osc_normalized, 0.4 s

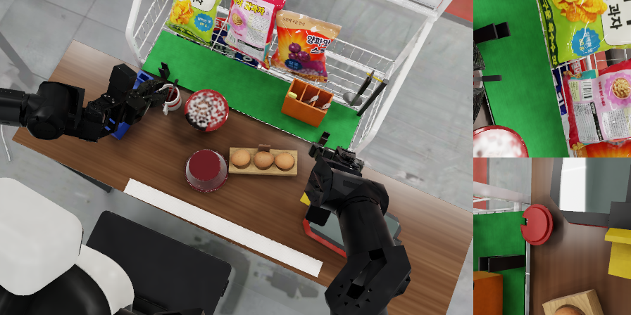R 533 -405 149, 48 0 -87, -1 100 0, 76. L 526 75 135, 73 -22 -64, -28 -96 0, 15. Camera 175 -279 1249, 22 9 -97, 39 -92 0

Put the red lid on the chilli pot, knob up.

[-0.030, -0.063, -0.134, 0.006, 0.043, 0.033, -0.66, 0.000, 0.000, 0.000, 0.000, 0.000, 0.000, 0.66]
